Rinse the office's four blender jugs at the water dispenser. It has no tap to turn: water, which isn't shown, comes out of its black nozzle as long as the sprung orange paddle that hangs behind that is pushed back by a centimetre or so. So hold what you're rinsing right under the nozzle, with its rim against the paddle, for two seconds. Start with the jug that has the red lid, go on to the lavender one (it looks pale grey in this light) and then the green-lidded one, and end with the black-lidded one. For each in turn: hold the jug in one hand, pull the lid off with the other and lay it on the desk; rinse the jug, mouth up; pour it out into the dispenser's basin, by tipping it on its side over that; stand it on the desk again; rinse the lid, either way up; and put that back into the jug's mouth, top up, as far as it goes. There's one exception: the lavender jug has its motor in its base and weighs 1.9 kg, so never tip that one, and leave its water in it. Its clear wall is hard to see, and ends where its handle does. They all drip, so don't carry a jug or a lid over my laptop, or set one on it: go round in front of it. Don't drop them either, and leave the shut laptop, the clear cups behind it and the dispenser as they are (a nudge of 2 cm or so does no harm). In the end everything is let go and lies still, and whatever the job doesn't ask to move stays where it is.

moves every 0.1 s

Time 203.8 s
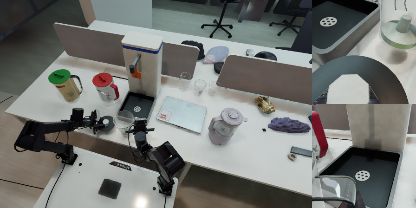C553 R477725391484512598598510514008 L423746395586544526530498404038

R502488509500501500494 L501523495501504498490
R504476518500503500494 L502516497502503498490
R505468523500504501494 L502514497502503498490
R507471525500504500494 L501511496501502498490
R508477527498504500494 L501507496
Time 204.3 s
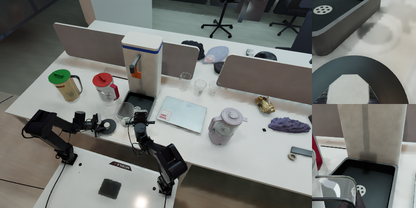C553 R479714400490511599599510509008 L423754395586544526528500404038

R507479527498504500494 L502505496
R507478528499504500494 L502503495499502498490
R508478528499504500494 L501502495499502499490
R508478528499503500494 L501501494498502499490
R508476527499503501494 L501501494498502499533
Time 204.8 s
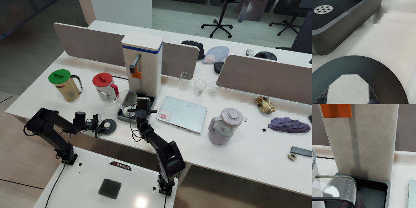C553 R484703413497513599599510502008 L423755396586543526528501404040

R508476527499504501494 L501500494498502499533
R508476527499504501494 L501499494498502499528
R509476527499504501494 L501500495498502499509
R509478527499504500494 L500501497
R508480525500503501494 L500501498
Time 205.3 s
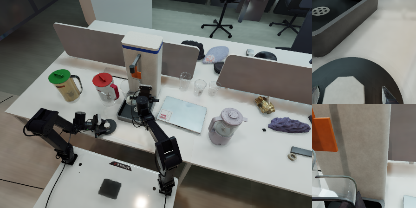C553 R488692426504514599599510495008 L423754395587542524526500404069

R505488515 L500501498
R504494514 L500501498
R503495516 L500501498
R503495517
R503495511
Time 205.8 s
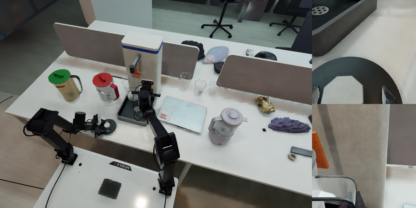C553 R490691433505514599599510494008 L423754394588542523526499403069

R502495509
R501495508
R502495509
R503495509
R504495509
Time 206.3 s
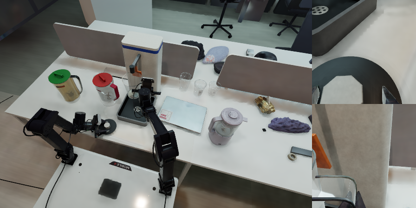C553 R490691437503515599599511496008 L423754394588542523526499403069

R504495509
R504496507
R503496504
R503496502
R503495502
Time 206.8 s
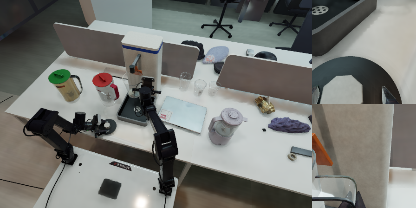C553 R491691438502515599599511496008 L423754394588542523526499403069

R503495502
R502496501
R502496500
R502496500
R502497500
R502497500
R502497500
R502497500
R502497500
R501498500
R501498500
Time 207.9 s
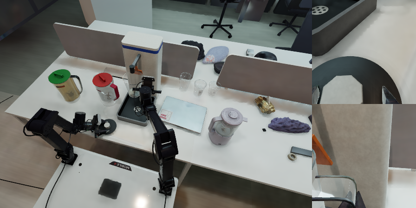C553 R491690439503515599599511495008 L423754394588542523526499403069

hold
hold
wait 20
R496500488500501499494
R492500475500501498494
R491496476499500492494
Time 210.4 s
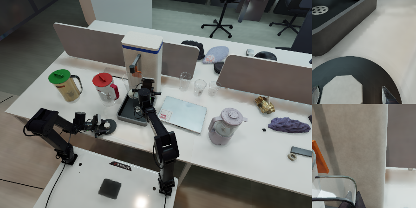C553 R491688434506513599599510493008 L423754394588542523526499403069

R489494485498499485494
R490496492496498479494
R489499495495498476494
R489498497495498474494
R490498498495498474494
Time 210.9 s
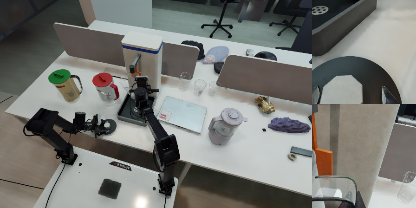C553 R489680431510509599598483491008 L423754394588542523526499403069

R490500498495498474494
R490503499494498474494
R488506499494498473494
R488507500494498473494
R487508500494498473494
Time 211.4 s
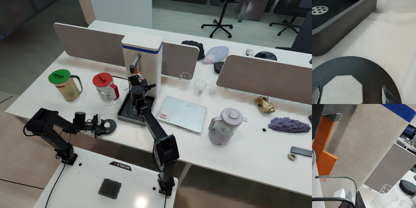C553 R486676430514507599586450491008 L423754394588542523526499403069

R487508501494498473494
R486509501495498473494
R486510501495498473494
R484511501495498474494
R483513501495498474494
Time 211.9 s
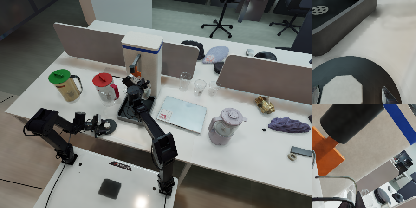C553 R483675430517504598564424492008 L423754394588542523526499403069

R482515501495498473494
R481516501495498473494
R480520501495498473494
R479524501495498472494
R478527501495498472494
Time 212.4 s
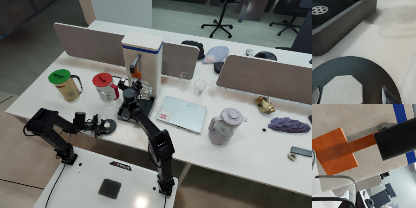C553 R477678431519499598534406492008 L423754394588542523526499403069

R477528501495498472494
R477528501495498473494
R478528501495498475494
R481526501495498479494
R484523501495498483494
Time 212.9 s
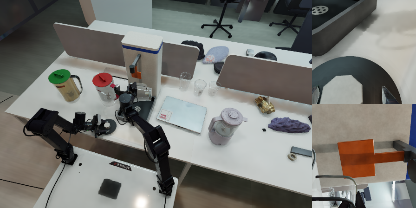C553 R471685431520495598507400493008 L423754394588542523526499403069

R485522501495497485494
R486522500495497487494
R486522500495497487494
R486521500495497488494
R486521501495497488494
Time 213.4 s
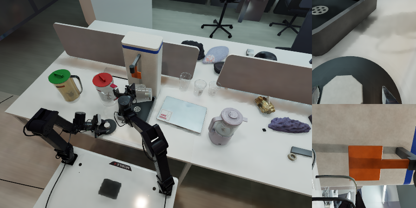C553 R469688431520493598496400494008 L423754394588542523526499403069

R486521501495497488494
R487519500495497489494
R489516500495496491494
R490515500496496493494
R491515500495496493494
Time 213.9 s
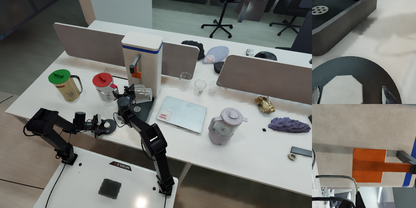C553 R468689431520492598492401494008 L423754394588542523526499403069

R490515501495496494494
R490516501495496493494
R491513500496497495494
R494509500497498496494
R498503500
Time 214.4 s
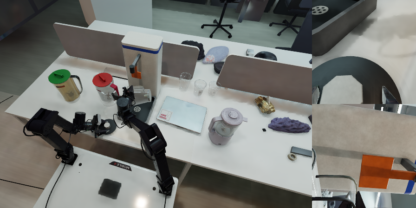C553 R466693431517495599487401497008 L423754394588542523526499403069

hold
hold
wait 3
R501500500500500501494
R502499500500500502494
R507497500501500509494
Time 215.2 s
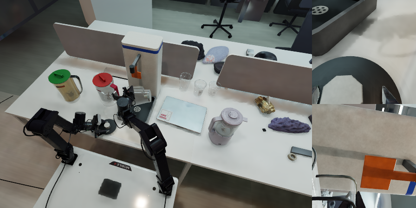C553 R466694431516496599487401498008 L423754394588542523526499403069

R512494499501499516494
R516492499501499521494
R517492499501499524494
R516496498501499524494
R515499498501499524494
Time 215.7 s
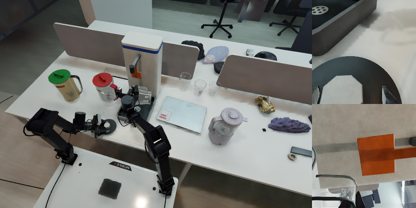C553 R473692431517501599518402498008 L423754394588542523526499403069

R514500498501500525494
R513500497502500525494
R512502496502499525494
R511503496502499525494
R509504495502500525494
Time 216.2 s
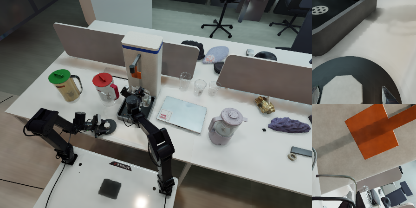C553 R480694429516506599550414497008 L423754394588542523526499403069

R508504494502500525494
R507506493502500526494
R507507492502500526494
R504509489502499526494
R501510486501499526494
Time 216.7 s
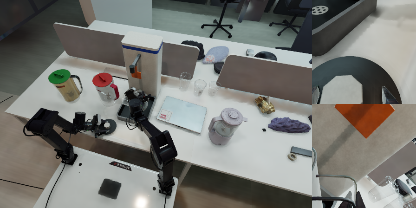C553 R482700425512511599577436498008 L423754394588542523526499403069

R498512480501498526494
R495513474502497526494
R493515470502496525494
R492513470502496524494
R494506478502497519494
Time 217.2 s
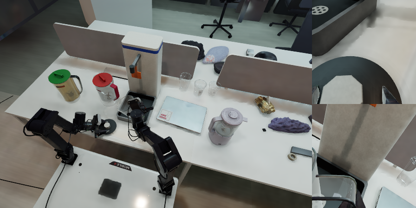C553 R481709412503516599593463503008 L423754394588542523526499403069

R494506477502497519494
R494510473502497520494
R494508477501497518494
R494509478501497518494
R495512475502497520494
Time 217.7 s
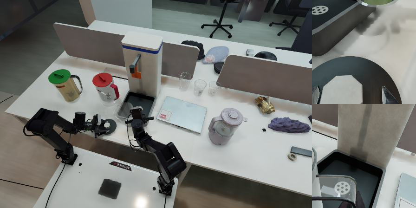C553 R478716400494518598598485509008 L423754394588542523526499403069

R495512478502497518494
R496514480501498518494
R496515480502498519494
R497515483502498516494
R498515491502499511494
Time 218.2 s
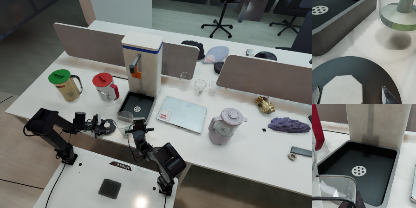C553 R477727390486517598599504513008 L423754394588542523526499403069

R498514498502500508494
R499513499502501506494
R499510500502501505494
R499506501502501505494
R500505501502501505494
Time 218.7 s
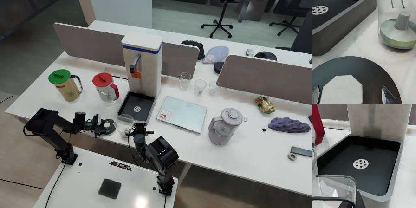C553 R477734390485516598599507514008 L423754394588542523526499403069

R500504501502501504494
R500503501502501504494
R501502501502501504494
R501503500502501504494
R501504500501501503494
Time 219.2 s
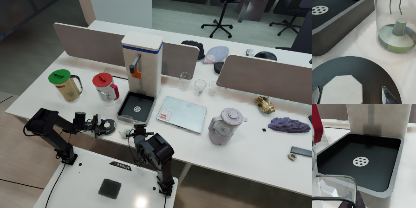C553 R477737390485515598599508513008 L423754394588542523526499403069

R501501500501500503494
R501501500
hold
hold
hold
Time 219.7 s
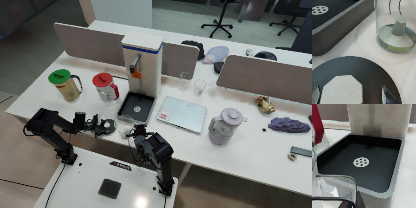C553 R477737390485514598599509514008 L423754394588542523526499403069

R500500500500501501530 L499500503500497500500
R500499500500500500530 L498500506500495500500
R500501500500500499523 L498500507501495501460
R501502500499500498505 L499499505501497501460
R501503500 L499500502500498500460
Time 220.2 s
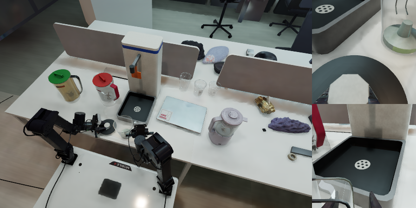C553 R476736390485513598598511514036 L423754395586543527530499405038

R501504499 L500500502500499500462
R501504499 L500499502501499500463
R500503500 L500499502501500500463
hold
hold
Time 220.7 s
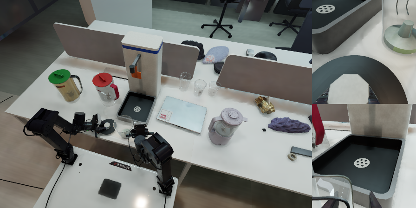C553 R477737390485514598599510514036 L423754396586543527531499405038

L500485501
L500470501
L500472500
L500475501
L500471504497500499490
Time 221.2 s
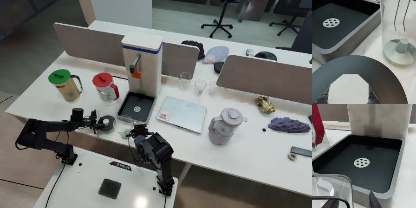C553 R476737390485514598599509514036 L423743397586542528531501405038

L501463508
L504465510499500498490
L508466512
L510466514499500498490
L506477509
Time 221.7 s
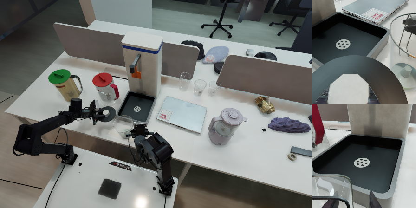C553 R476737390485514598599509514036 L425726404587540529532501405038

L509480510
L515477513499500498490
L519469518
L513479513
L514480512
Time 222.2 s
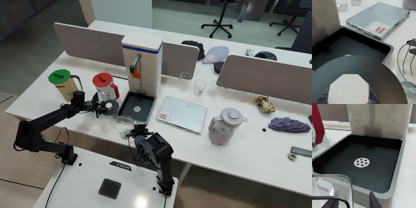C553 R476737390485514598599509514036 L432717410587539529532500405038

L519478513500500499490
L523471516501501498490
L515480511
L515481509
L520476509500500498490
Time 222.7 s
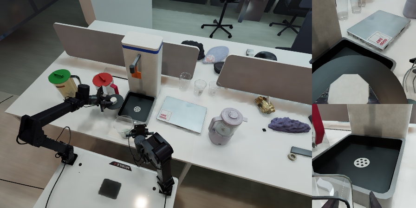C553 R476737390485514598599509514036 L440707416588537528531500405038

L525469511
L516479507
L515479506
L519475507500499499490
L524467508
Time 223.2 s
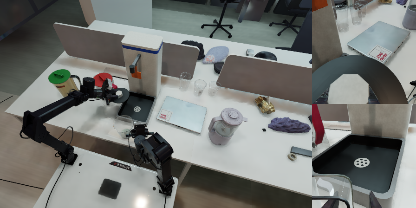C553 R476737390485514598599509514036 L450696419589535529530500405038

L515478506
L515480506500499498490
L519476508
L525468509501500497490
L515477506
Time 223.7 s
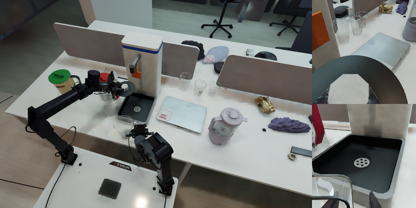C553 R476737390485514598599509514036 L460685423590533529530500405038

L515480507
L519477511
L522473511501499498490
L513482507
L508490511
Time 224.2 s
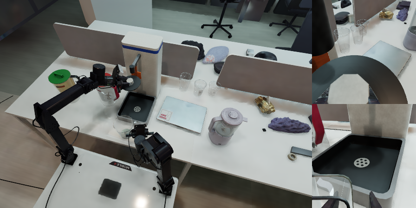C553 R476737390485514598599509514036 L468677427590532529531499405038

L506493515
L506493516
L503494509
L501494507
L501494508
